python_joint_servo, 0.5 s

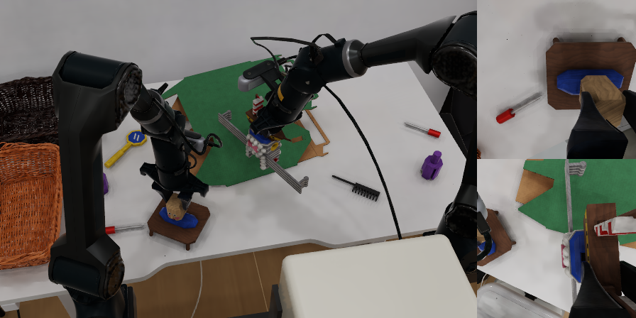R joints 45 101 -62 -15 34 27, 298 -45 219, 32 17 -93, 48 -88 0, 26. L joints -29 112 -47 1 27 1, 246 163 91, -1 0 -100, -56 -83 0, 34. Camera -399 157 989, 63 -12 -77, -19 -98 0
right.servo_j([0.792, 1.763, -1.084, -0.263, 0.590, 0.464])
right.gripper.move(0.026)
left.servo_j([-0.506, 1.956, -0.823, 0.023, 0.473, 0.015])
left.gripper.move(0.034)

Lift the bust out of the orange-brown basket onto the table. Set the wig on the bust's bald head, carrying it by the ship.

right.servo_j([0.789, 1.758, -1.081, -0.262, 0.586, 0.462])
right.gripper.move(0.000)
left.servo_j([-0.512, 1.964, -0.833, 0.031, 0.467, -0.008])
left.gripper.move(0.059)
